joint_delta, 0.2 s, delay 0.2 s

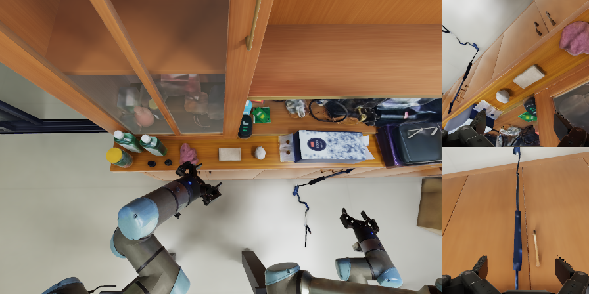R joints 4 -40 133 -199 -42 -68, 362 -731 -90, 75 -13 -65, 17 99 0, 88. L joints 42 -87 118 -160 -91 -2, 498 -59 247, 41 -47 -79, 72 69 -3, 88. Camera 405 -87 926, 27 -1 -96, -2 -100 1

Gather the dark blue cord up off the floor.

L384652525278467552500
